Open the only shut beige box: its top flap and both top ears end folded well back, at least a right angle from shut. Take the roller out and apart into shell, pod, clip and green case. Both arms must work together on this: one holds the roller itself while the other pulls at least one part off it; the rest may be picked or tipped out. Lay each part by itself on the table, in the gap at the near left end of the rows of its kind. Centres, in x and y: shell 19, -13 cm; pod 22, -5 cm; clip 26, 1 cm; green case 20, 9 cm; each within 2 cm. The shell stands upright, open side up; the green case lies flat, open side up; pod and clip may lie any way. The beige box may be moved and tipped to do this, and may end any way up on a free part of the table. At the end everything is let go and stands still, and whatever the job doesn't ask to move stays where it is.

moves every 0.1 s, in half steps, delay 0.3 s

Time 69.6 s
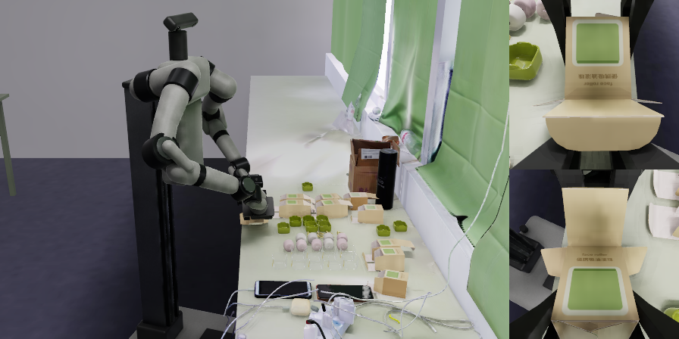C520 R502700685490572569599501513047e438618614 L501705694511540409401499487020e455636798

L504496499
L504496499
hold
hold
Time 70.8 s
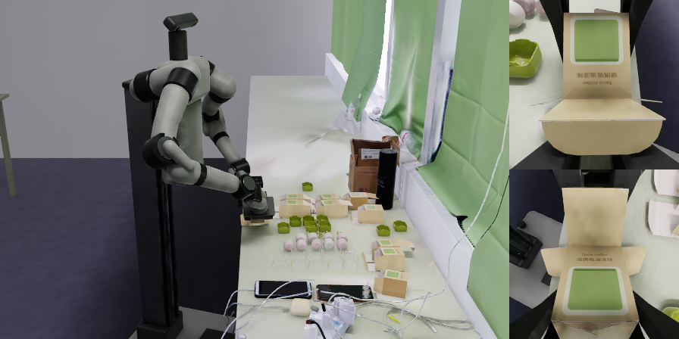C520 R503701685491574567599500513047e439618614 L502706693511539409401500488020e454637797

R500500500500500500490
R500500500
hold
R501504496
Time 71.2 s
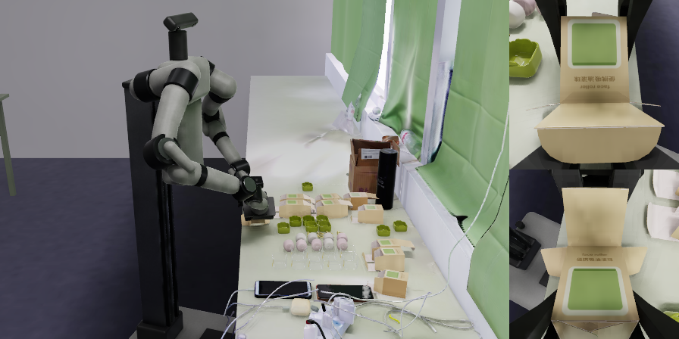C520 R503702685491573568599499514047e439619614 L502706693511539409401500488020e454637797

R499502496494502500490 L499498504
R497502497488502502490 L499498511
R493500498485502501490 L495494518
R494500500485502501490 L496492527
R494500500483502499490 L491486543
R496498501480502498490 L490480558
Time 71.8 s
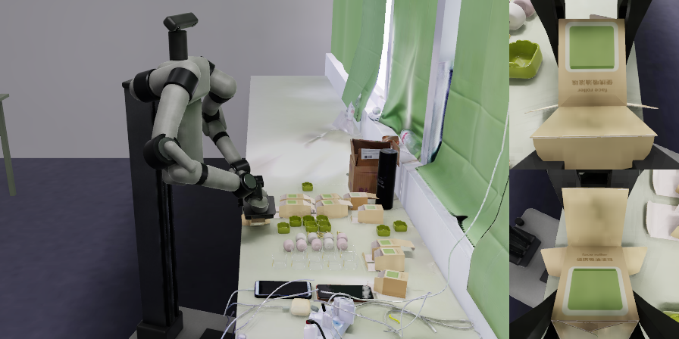C520 R503702686492576564599500513047e439618614 L502706694511539409401501488020e455636798

R498498501480498498490 L488482567
R499498503480496498490 L486480568
R504498505480484496490 L486484561
R506498506480472496490 L487486557
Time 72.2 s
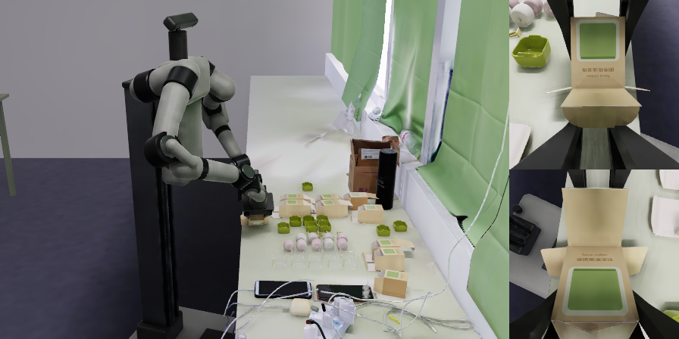C520 R502701687493583555599500512047e440617614 L501703703511539408401501488020e457630804

R511498507480466496490 L488490546503500503509e547446516
R513498506480466496490 L490494539503500503509e544452511
R509498508481464494490 L500496534504498501515
R505498509483464493490 L509498533506498498510
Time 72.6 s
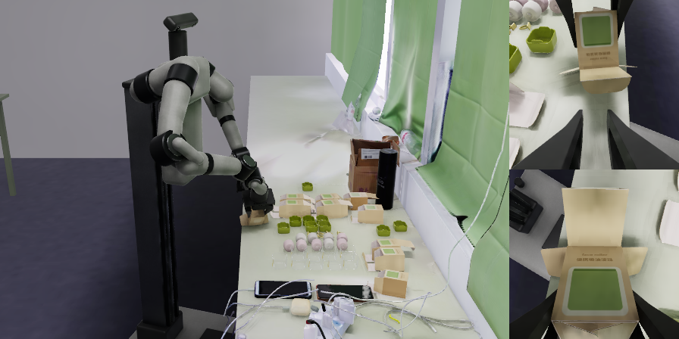C520 R503701688490590542597500525047e445616615 L499699714511539408401501489022e463619810

R503500510482464491490 L500496527504498501514
R504500507482464491490 L500498527503498501510
R501502508482464491490 L499500528503498501514
R502500508484466489490 L497500528505498503510
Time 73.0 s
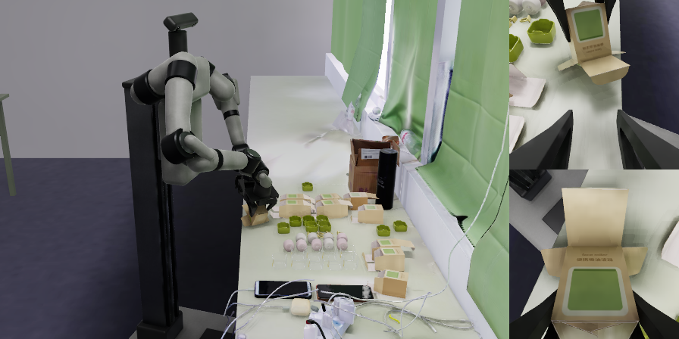C520 R504701690486595527588499547047e452616618 L498699720510541409401501489039e469612811

R498502507484466489490 L497500528505498503514
R497502505484466489490 L496500527503498503510
R499504503485464486490 L500500519503496501507
R497504503487464485490 L500502513
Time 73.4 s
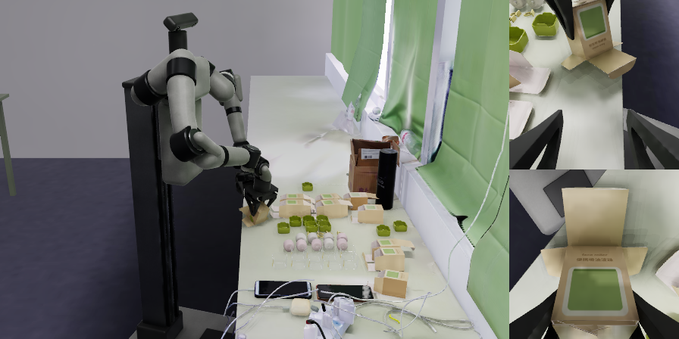C520 R504700693490599513574499567047e457614620 L498698725510543410401501489056e472608812

R496502501487466485490 L497500505
R496504499487466485490 L497500503
R496502501488468483490
R497502503490472482490
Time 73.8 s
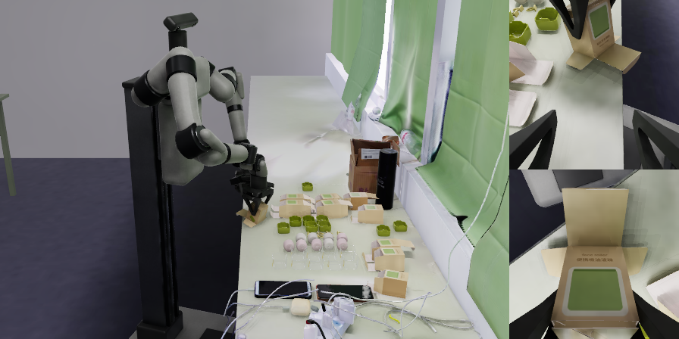C520 R504701694497600503558499582047e460613622 L498698727511544411401501488064e474606812

R493502504489484480490
R490502503491494478490
R490508503493500485490
R492514502496500493490
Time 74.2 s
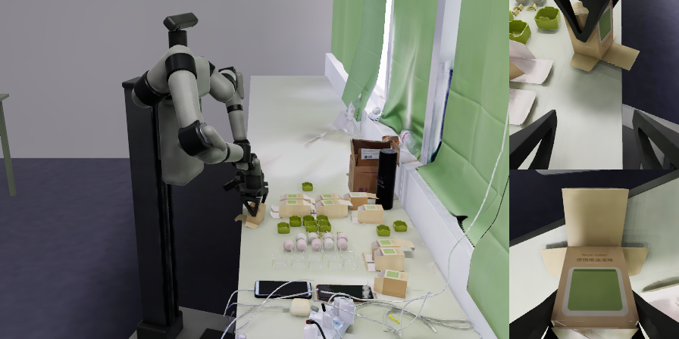C520 R503702694510599495539501592047e461611623 L498699728511544411401501488064e474606812

R496514499
R496514499
R495508497
R495500497
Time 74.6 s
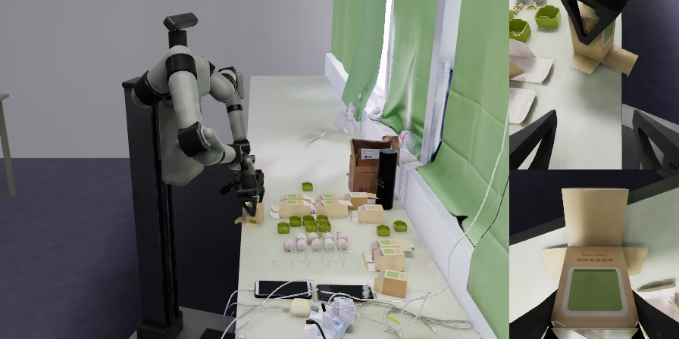C520 R503702695522597491536500593047e461612623 L498699728511544411401501488064e474606812

R494494496
R495488497
R495486497e506484498
R496486495e507482496
R500484494
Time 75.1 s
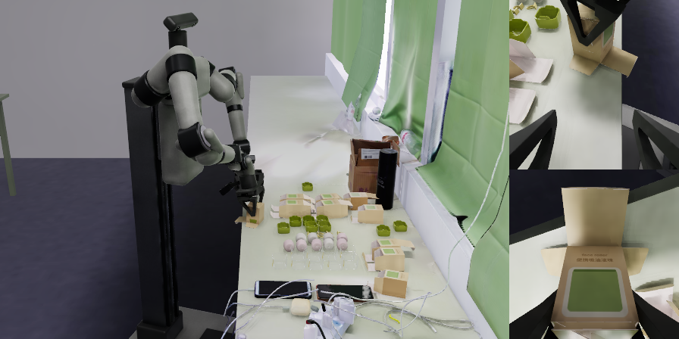C520 R503702695523597491536500593047e460613623 L498699728511544411401501488064e474606812

R501482497
R498488494
R498496492
R498500492
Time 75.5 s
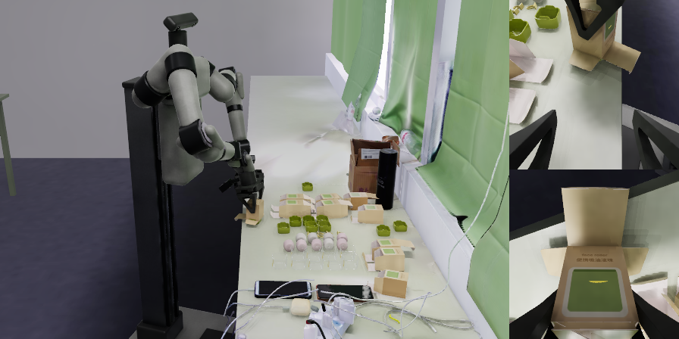C520 R502699696523597492535500594047e461610623 L498699728511544411401501488064e474606812

R498500492
R498500492
R500500494
hold
hold
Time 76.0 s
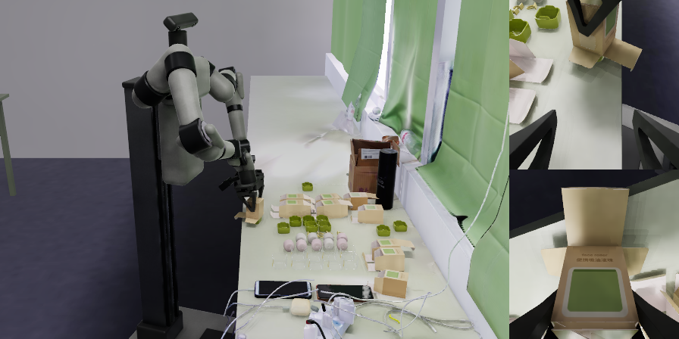C520 R502698696522597491536500593047e461610623 L498699728511544411401501488064e474606812

hold
R500486500500500500508
R500472500
R501462502
R503462501
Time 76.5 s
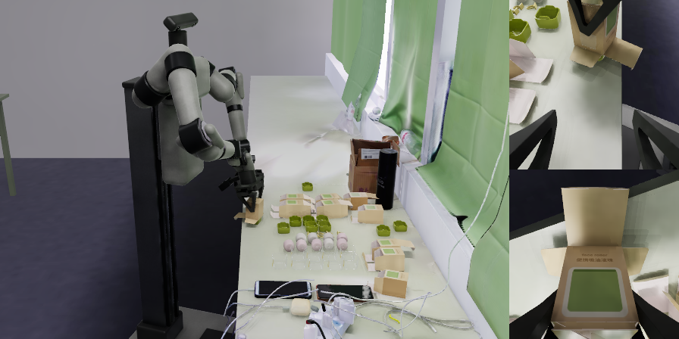C520 R502698695522597491536501593047e461609622 L498699728511544411401501488064e474606812

R502462499
R504458499
R504448494
R506440487
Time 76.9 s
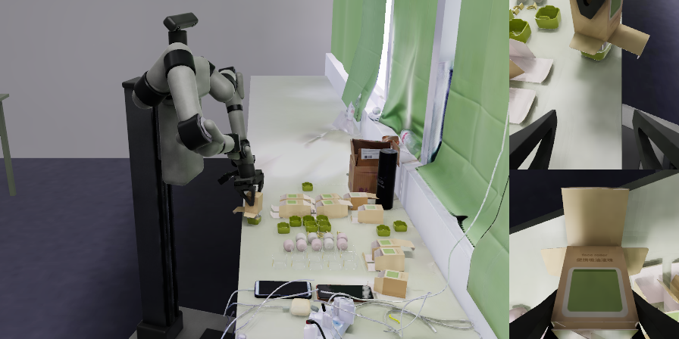C520 R501691695521597491536501593048e461606621 L498699728511544411401501488064e474606812

R506456460499496498500
R504478436499494498500
R504492436
R506494435500496500500
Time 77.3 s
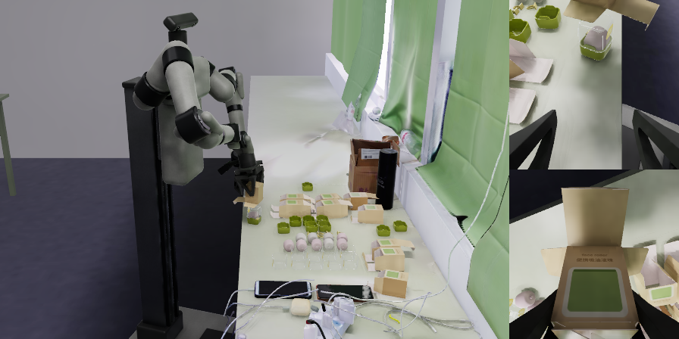C520 R502682694522597491536501593048e459600618 L498699728511544411401501488064e474606812

R505494437502492499500
R505496427500494500500
R504498448e480460492
R506498448499496498500e481460494
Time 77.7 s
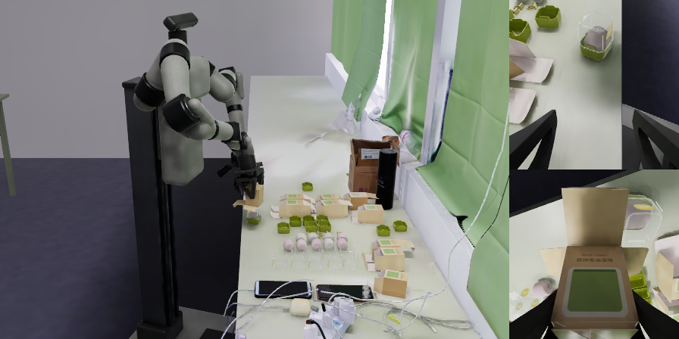C520 R502680681522597491533501595048e453590613 L498699728511544411401501488064e474606812

R503500438502494499500
R501502420500494500500
R502502442
R506498448
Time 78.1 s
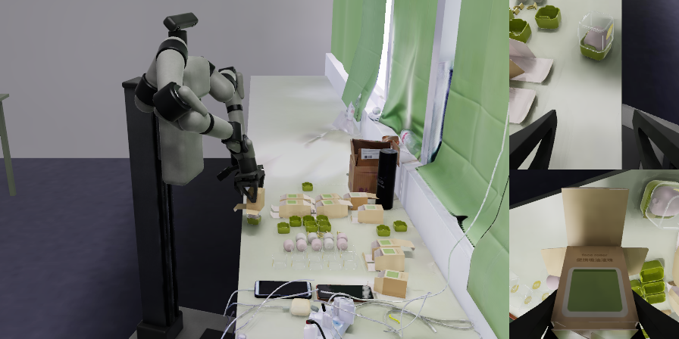C520 R503679670523597493529500596048e448582611 L498699728511544411401501488064e474606812

R506498441502494499500
R507498418497494499500
R506498441
R503496453500496500500
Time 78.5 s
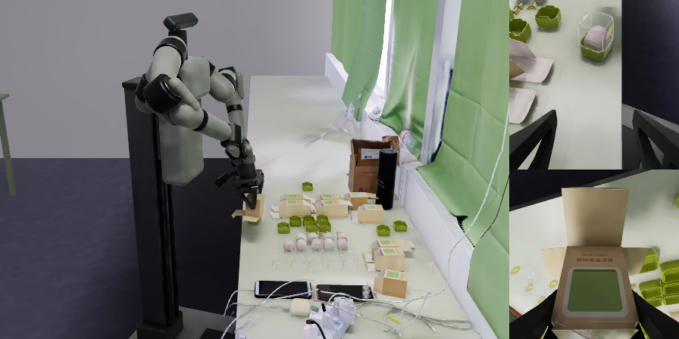C520 R502680659522597494527500596048e442577609 L498699728511544411401501488064e474606812

R504498440502492499500
R509498417499494498500
R504500440
R501498451500496500500
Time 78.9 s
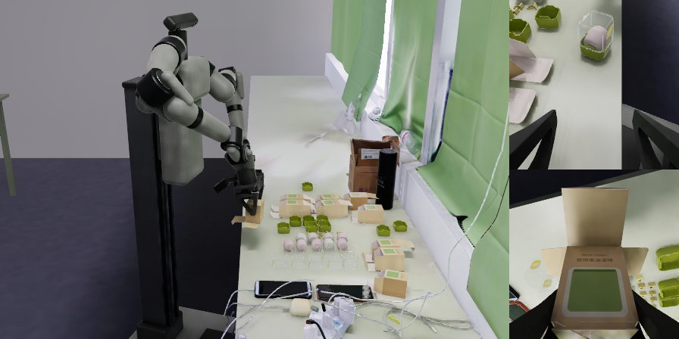C520 R503680648522597495524500597048e439573609 L498699728511544411401501488064e474606812

R503498444502492499500
R506498420500494500500
R502498441
R501504451500496500500
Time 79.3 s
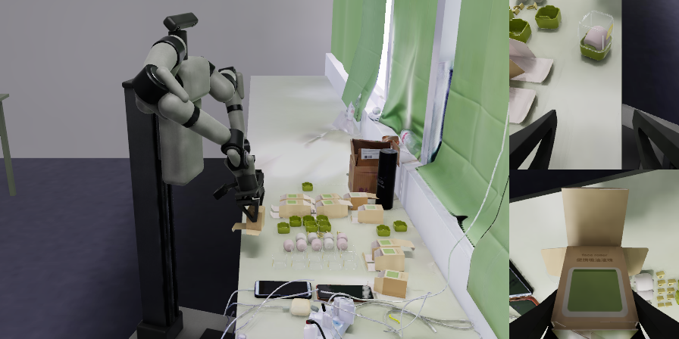C520 R503680636523597495521500598048e436571609 L498699728511544411401501488064e474606812

R502512447502492499500
R504514440
R496536461
R494556477503496503500
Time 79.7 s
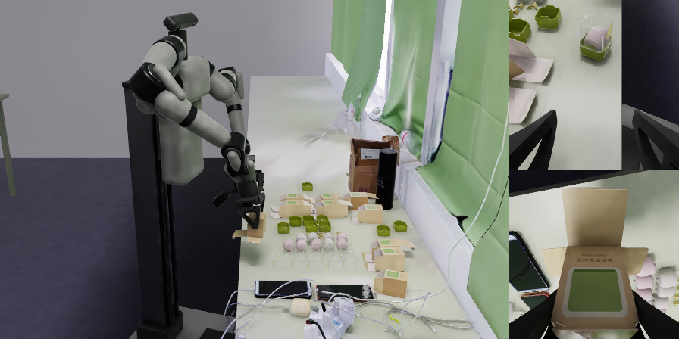C520 R505680623524597495518500598048e435570609 L498699728511544411401501488064e474606812

R496544489
R501540502
R508540510
R503548510
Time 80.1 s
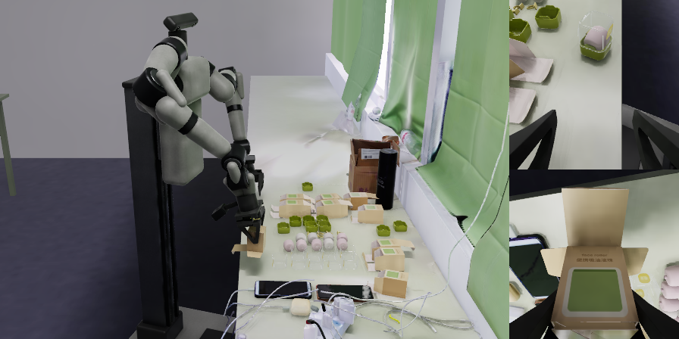C520 R503687613522597494517502598048e437574608 L498699728511544411401501488064e474606812

R499542509
R502526506
R506518506
R506518504
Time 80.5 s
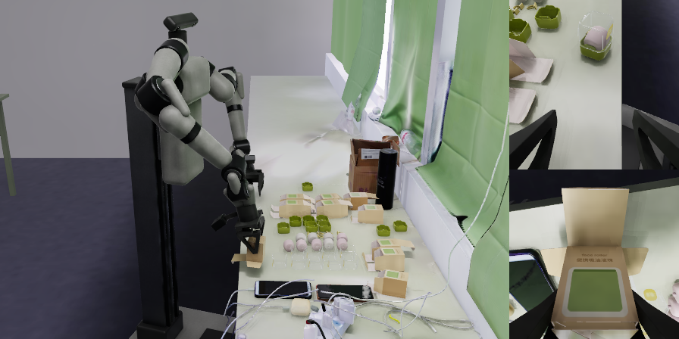C520 R503694613522597495517501599048e439579608 L498699728511544411401501488064e474606812

R504520505
R502518508
R502514508
R504514505
